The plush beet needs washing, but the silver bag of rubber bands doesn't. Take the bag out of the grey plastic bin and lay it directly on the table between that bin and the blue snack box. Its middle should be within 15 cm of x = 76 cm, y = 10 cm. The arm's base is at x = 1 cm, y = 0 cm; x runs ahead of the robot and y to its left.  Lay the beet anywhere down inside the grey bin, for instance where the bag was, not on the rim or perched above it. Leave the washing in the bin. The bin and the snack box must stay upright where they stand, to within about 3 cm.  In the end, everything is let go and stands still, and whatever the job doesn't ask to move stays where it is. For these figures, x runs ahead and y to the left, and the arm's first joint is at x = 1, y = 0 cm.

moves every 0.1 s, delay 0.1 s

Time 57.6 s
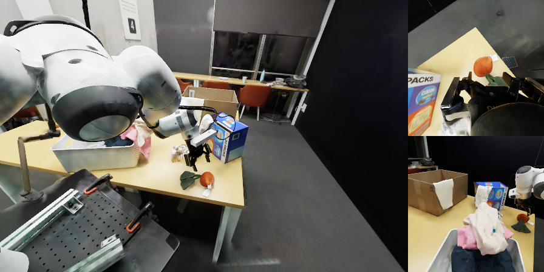C531 R510639397537589474430509430089e452518318

R502510502
R501508502
R500507502
R500506502
R500506502
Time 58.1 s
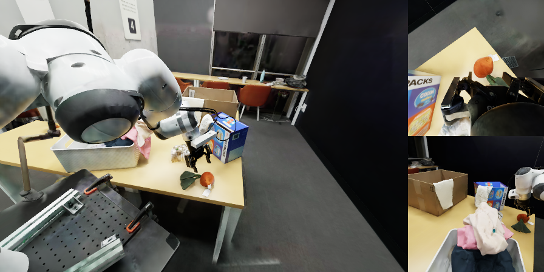C531 R510641397537589474429509430089e452519318

R499506502
R498505501
R499502501
hold
R500498501
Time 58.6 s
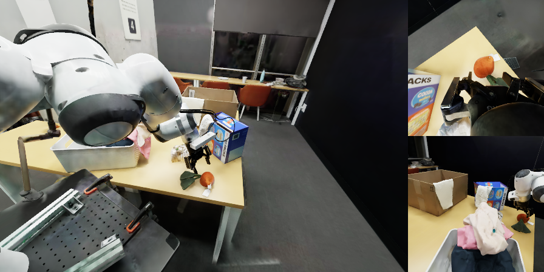C531 R510643398539588474430510429089e453520319

R500498500
hold
R500499498
R500500497
R500500498
R500500498
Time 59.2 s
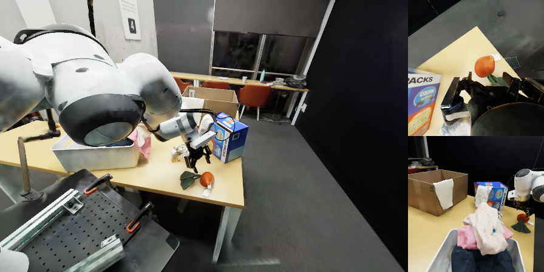C531 R510642398539588474430511429089e453520319

R499500498
R499500499
R498500499
R498500499
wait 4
R505510496
R510521493
R514530491
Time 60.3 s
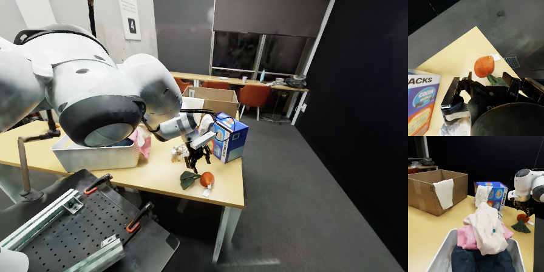C531 R510643398539588474430510430089e453521318

R517534492
R516529497
R515525502
R514520504503499499500
R514517505503498499500
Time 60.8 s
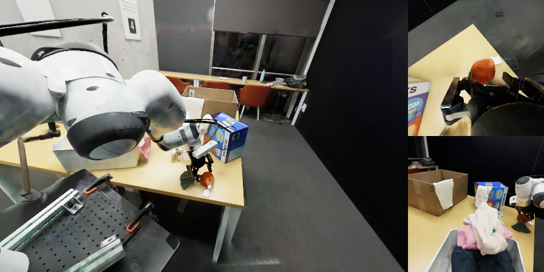C531 R513652393538588472429508430089e455527318

R512514505502498499500
R511513504
R511512505
R511512505
R511512505
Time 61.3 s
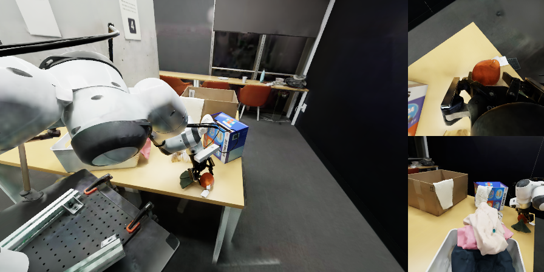C531 R515657391538588472429509430089e456530318

R511512505502498499500
R510509506502498499500
R509506507502498499500
R508504508502498499500
R507503508502497499500
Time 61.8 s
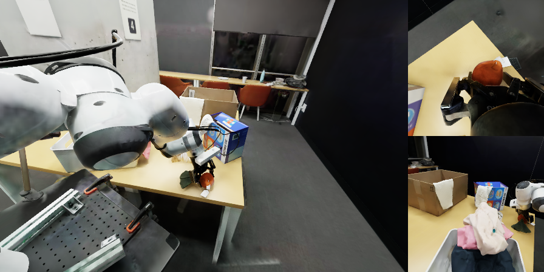C531 R517659391538588472428509431089e456532318

R506502507
R503502505
R501501503
hold
hold
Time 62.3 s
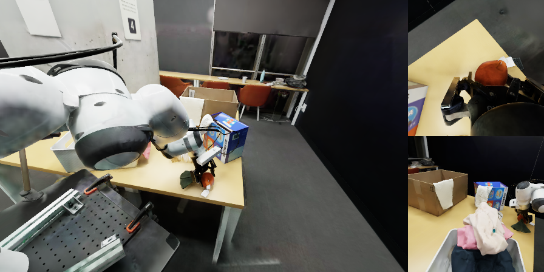C531 R518660393539588475430511429089e456533319

hold
hold
hold
R500500499500501500460
R500500499500501500460
R500500499500501500460
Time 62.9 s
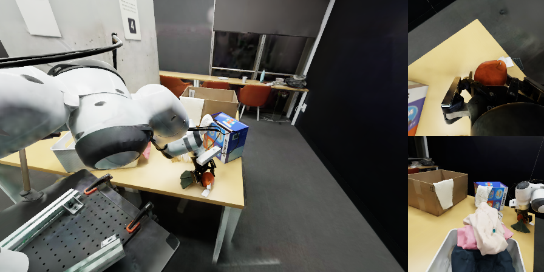C531 R518660393540588474430511429080e456533319

R499500499500501500460
R499500499500500501460
R499500499500500501460
R499500499500500501460
hold
